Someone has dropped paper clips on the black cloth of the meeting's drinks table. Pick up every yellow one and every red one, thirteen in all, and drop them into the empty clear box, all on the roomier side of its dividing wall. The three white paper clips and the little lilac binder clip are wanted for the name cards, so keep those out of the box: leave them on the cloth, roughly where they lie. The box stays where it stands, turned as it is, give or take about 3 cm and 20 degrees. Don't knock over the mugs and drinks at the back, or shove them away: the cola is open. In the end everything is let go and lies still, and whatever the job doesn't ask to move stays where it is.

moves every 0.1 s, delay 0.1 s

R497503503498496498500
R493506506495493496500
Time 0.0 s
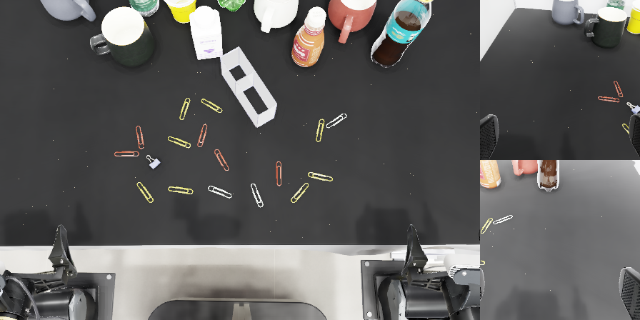C576 R580678268504546589600497496099 L421677265491551586599494513099

R488510510491488494494
R484513513488484493494
R483514515486482492490
R482514516485482492492
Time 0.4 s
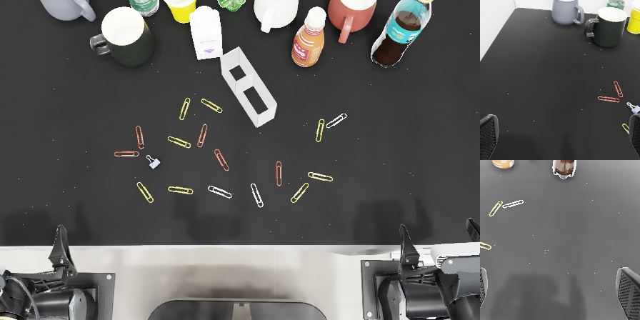C576 R577681270496555583599492510092 L421677265491551586599494513099

R482514516485482493489
R482513515485482493493
R482512515486482494490
R482510516487482494493
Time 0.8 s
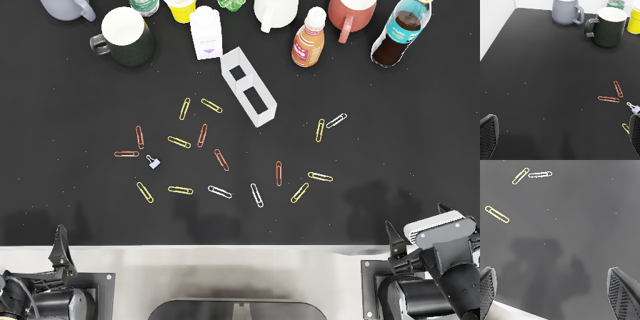C576 R571688274486571569594488532079 L421677265491551586599494513099

R482508517488483495490
R482508517488483496492
R483508517489483496490
R483509517489483496493
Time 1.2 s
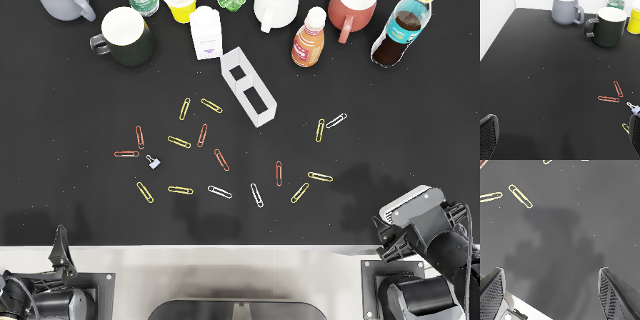C576 R565692277478583552585490552066 L421677265491551586599494513099

R483509517490484497490
R482509517491484498492
R482509517492484498490
R481509518492484499493
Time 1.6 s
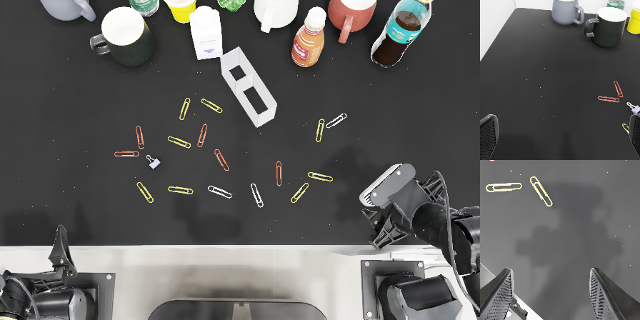C576 R559697281474590535574495567053 L421677265491551586599494513099

R481509518493484499490
R481510517494484500492
R482510517495485501490
R482511517495485501493
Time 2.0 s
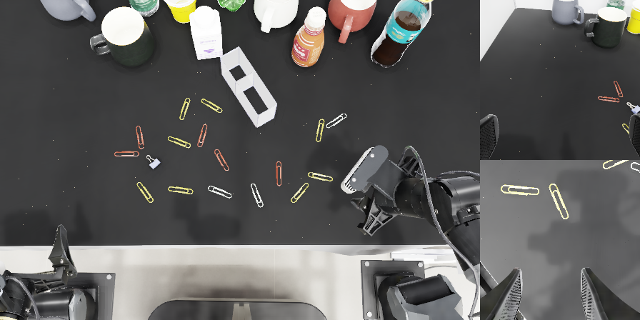C576 R554701285470593521561502579040 L421677265491551586599494513099

R481511517496485501490
R481511517496485501492
R481511517497486502490
R481511517498486502493
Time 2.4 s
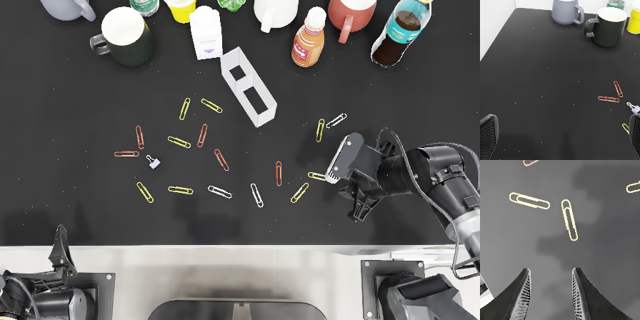C576 R548706290468594508547509588027 L421677265491551586599494513099

R482511516498487503500
R484511515499488503500
R487508512499491502500
R490508509499493502500
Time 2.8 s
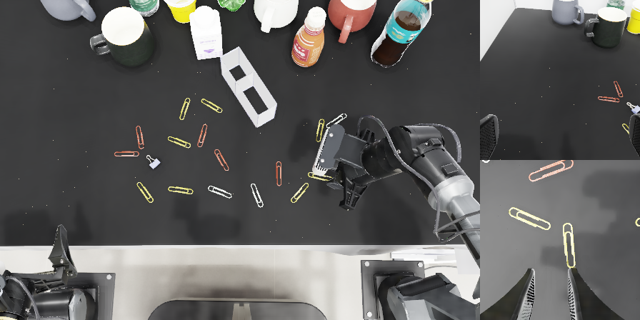C576 R543710294465594500534513593022 L421677265491551586599494513099

R492508507499495501500
R494508506499495501500
R494507506499496501500
R496504505500497501500
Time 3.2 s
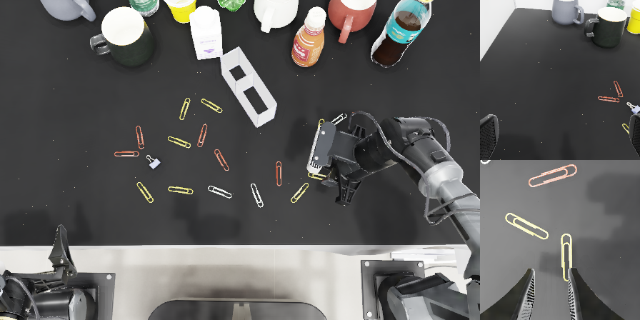C576 R542713295464593495529516594022 L421677265491551586599494513099

R497505504499498501500
R497506503498498501500
R498507503
R498504503
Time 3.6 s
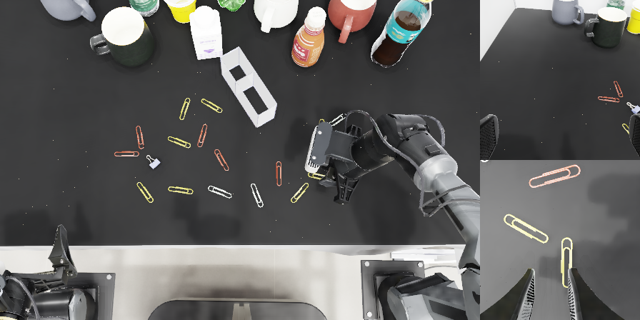C576 R541715295464593492526518595022 L421677265491551586599494513099

R498501503
R499500503
R499500502
R499500502
R499500502
R499500502
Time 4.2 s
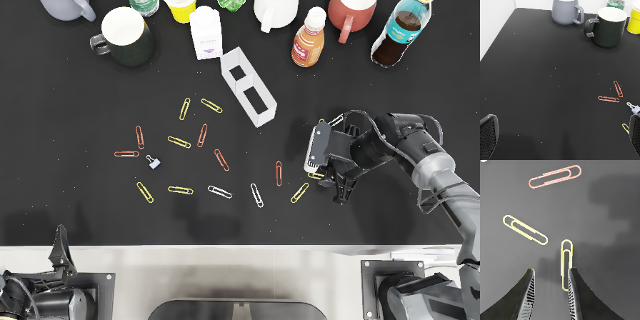C576 R541716295464593492526519595022 L421677265491551586599494513099

R499500502
hold
hold
hold
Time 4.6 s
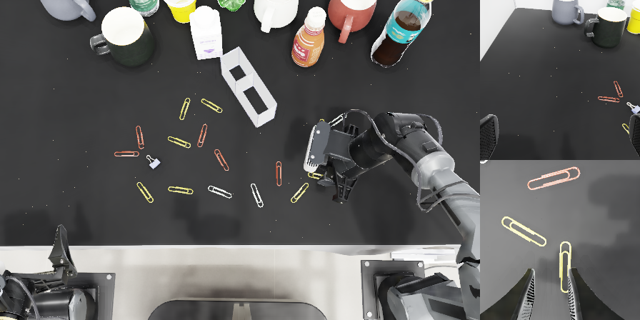C576 R540716295464593492526518595022 L421677265491551586599494513099

hold
R500505502
R500511504
R500515504
R501516503
R501517500
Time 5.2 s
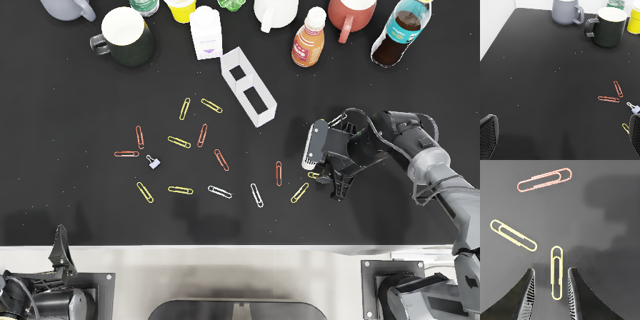C576 R540719298463593493525517595022 L421677265491551586599494513099

R502518497
R502516495
R502514495
R502510495499500500492
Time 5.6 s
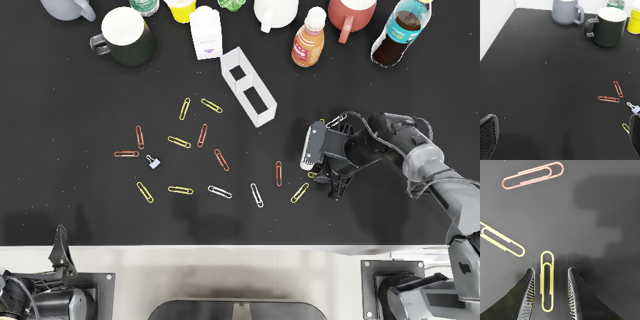C576 R540724298463593493525517595022 L421677265491551586599494513099

R502507495499500500492
R502506495
R502505494
R502505494
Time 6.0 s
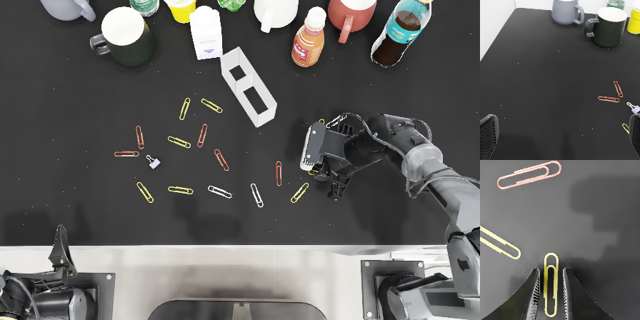C576 R540725299462592494525516595015 L421677265491551586599494513099

R502505494
R502506493498500499492
R502505494498500499492
R501499493497502499500
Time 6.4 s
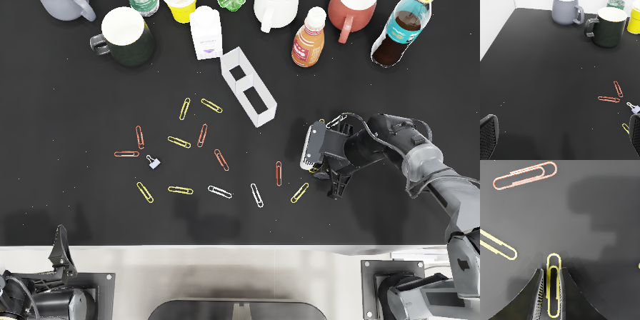C576 R540725299462592495526516595010 L421677265491551586599494513099

R501493494497503499500
R497483499497506499500
R494473504498509499500
R494475506500506499500
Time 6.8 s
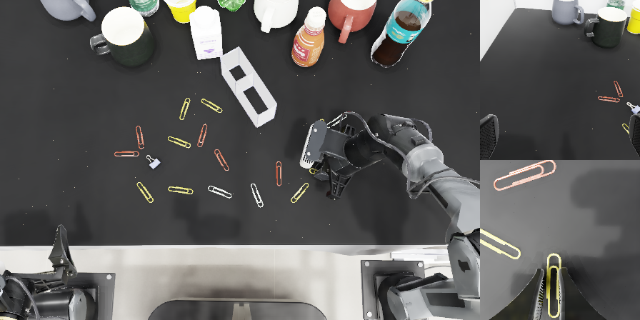C576 R540724299463593494531519593009 L421677265491551586599494513099

R496481505501503500500
R498489503
R498491502
R498490503
